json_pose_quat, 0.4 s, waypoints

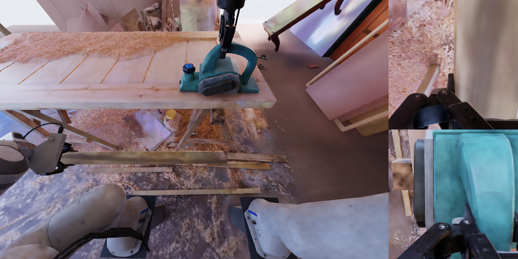R 525 -80 964, -1 -1 -100, 100 -2 -1, 33. L 225 613 633, 26 6 -96, -96 -1 -26, 61. Camera 67 14 1158, 53 2 -85, 2 -100 -1
{"right": {"position": [0.525, -0.080, 0.964], "rotation": [0.000, 0.713, 0.701, -0.005], "gripper": 0.033}, "left": {"position": [0.225, 0.613, 0.633], "rotation": [0.114, -0.708, 0.693, -0.073], "gripper": 0.061}}

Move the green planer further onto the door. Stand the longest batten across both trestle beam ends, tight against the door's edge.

{"right": {"position": [0.527, -0.084, 0.965], "rotation": [0.001, 0.728, 0.685, 0.002], "gripper": 0.062}, "left": {"position": [0.236, 0.622, 0.780], "rotation": [0.240, -0.680, 0.661, -0.208], "gripper": 0.021}}
